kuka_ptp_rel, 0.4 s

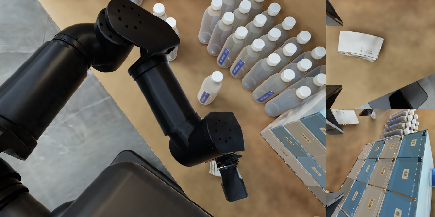R joints 53 -9 -41 -160 -20 52 32, 261 -333 205, 79 21 -58, 27 -96 2, 107. L joints -74 11 -108 -118 11 67 -49, 280 -67 75, 0 -11 -99, -77 64 -7, 107. Camera 158 32 806, 19 14 -97, 58 -81 0

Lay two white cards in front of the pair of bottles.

L: PTP_REL {A1 1.09, A2 -7.48, A3 -1.59, A4 11.07, A5 -7.35, A6 -9.66, A7 -10.63}
